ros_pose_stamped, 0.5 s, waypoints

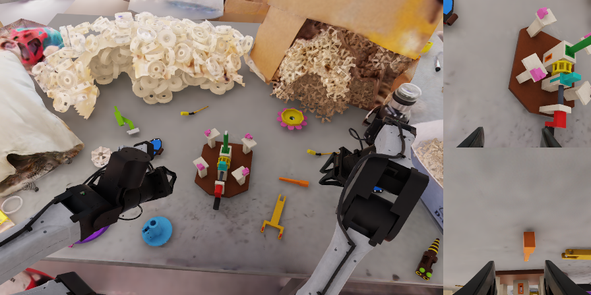R 412 -344 59, 10 51 -85, -99 17 -1, 37. L 295 90 155, 70 -25 -67, 10 -89 44, 42. Camera -48 -95 761, 60 7 -80, 12 -99 0
right_pose: {position: {x: 0.4121, y: -0.3444, z: 0.0592}, orientation: {x: -0.620, y: 0.736, z: 0.172, w: 0.212}}
right_gripper: {position: 0.0374}
left_pose: {position: {x: 0.2945, y: 0.0903, z: 0.1555}, orientation: {x: 0.904, y: 0.133, z: 0.360, w: 0.190}}
left_gripper: {position: 0.0417}

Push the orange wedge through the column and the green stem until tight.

right_pose: {position: {x: 0.4033, y: -0.3367, z: 0.0612}, orientation: {x: -0.607, y: 0.740, z: 0.205, w: 0.206}}
right_gripper: {position: 0.0381}
left_pose: {position: {x: 0.2945, y: 0.0903, z: 0.1556}, orientation: {x: 0.904, y: 0.133, z: 0.360, w: 0.190}}
left_gripper: {position: 0.0422}
